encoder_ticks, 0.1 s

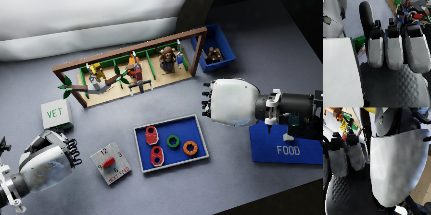R joints -35 -43 48 -65 20 -44, 400 -175 112, 18 -8 -98, -45 -89 -1, 40, tips 22 107 81, 26 44 88, 23 74 8, 41 72 -2, 58 70 -13. L joints 77 -50 67 33 -63 105, 415 271 74, 49 7 -87, 12 -99 -2, 28, tips 34 -100 70, 36 -50 77, 15 -76 6, 30 -74 -6, 46 -72 -18. Camera 225 27 636, 36 -7 -93, -20 -98 0
1650,1558,2591,1309,2274,1552,40,22,107,81,26,44,88,23,74,8,41,72,-2,58,70,-13,2920,1476,2808,2422,1332,3246,28,34,-100,70,36,-50,77,15,-76,6,30,-74,-6,46,-72,-18

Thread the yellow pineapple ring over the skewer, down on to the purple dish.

1667,1567,2613,1248,2303,1606,22,22,107,81,26,44,88,23,74,8,41,72,-2,58,70,-13,2920,1476,2808,2422,1332,3246,34,34,-99,70,36,-50,76,15,-76,6,30,-74,-6,46,-72,-18
